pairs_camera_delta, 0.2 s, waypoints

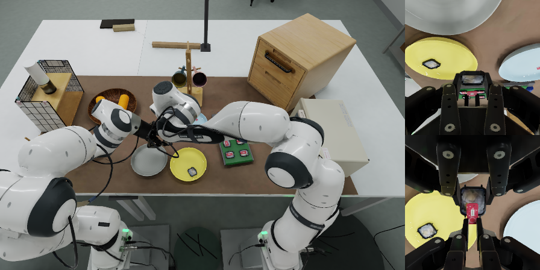R -142 18 1050, -1 54 84, -4 -84 54, 13. L -181 28 1065, 63 39 67, -3 -85 53, 37. Camera 1037, 2 -53 -85

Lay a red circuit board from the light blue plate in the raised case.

R: position x=-6 y=+5 z=+8 rotation rx=+0.0 ry=+0.4 rz=+0.5 grip=-12 | L: position x=-1 y=+0 z=+0 rotation rx=-0.1 ry=+0.0 rz=+0.5 grip=-37
